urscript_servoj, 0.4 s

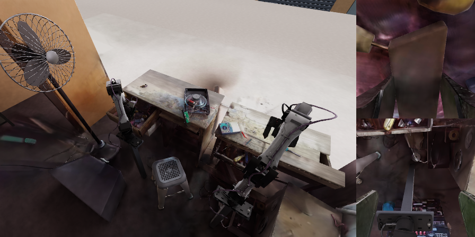R joints -12 85 111 -88 -6 -10, 275 -445 311, 48 1 -88, 0 -100 -2, 87. L joints 52 121 47 3 17 39, 228 649 -114, 42 8 -90, 19 -98 0, 46. Camera -389 -285 982, 57 37 -74, 54 -84 0
servoj([-0.2015, 1.4916, 1.9406, -1.5284, -0.1100, -0.1745]) # right
rq_move(0) # right
servoj([0.9120, 2.1177, 0.8254, 0.0565, 0.2882, 0.6730]) # left
rq_move(120) # left

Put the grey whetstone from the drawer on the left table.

servoj([0.9155, 1.9453, 0.7282, 0.0533, 0.2812, 0.6797]) # left
rq_move(254) # left
